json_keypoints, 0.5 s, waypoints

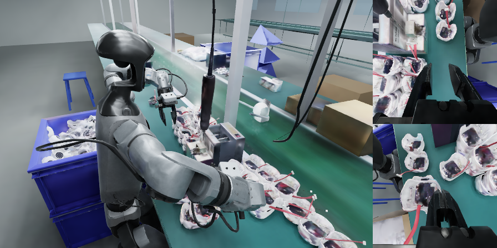R 194 -227 103, 4 62 -79, 96 -24 -15, 3. L 178 140 166, 0 -52 -85, -100 5 -3, 31. Camera -50 -572 583, 34 80 -50, 92 -39 0
{"right": {"points": [189.4, -301.2, 197.0, 182.7, -224.4, 104.3, 204.9, -230.0, 100.9]}, "left": {"points": [178.0, 202.6, 268.1, 151.9, 141.4, 164.9, 203.2, 138.9, 166.3]}}

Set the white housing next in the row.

{"right": {"points": [174.1, -341.0, 183.0, 169.4, -265.1, 89.6, 188.7, -269.7, 87.1]}, "left": {"points": [188.0, 232.1, 270.4, 163.3, 176.1, 163.9, 215.5, 179.9, 162.7]}}
